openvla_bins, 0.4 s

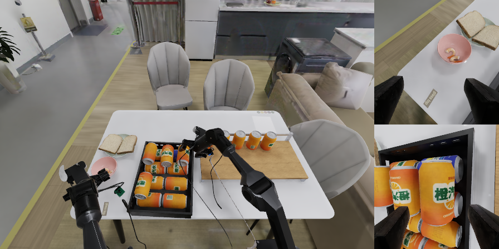R 10 142 901, -49 45 75, 86 40 32, 77. L -391 232 702, -43 16 89, 77 -44 46, 83. Camera 895, 1 -70 -71

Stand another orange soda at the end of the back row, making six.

128 127 129 127 128 130 235 128 128 128 128 128 128 255
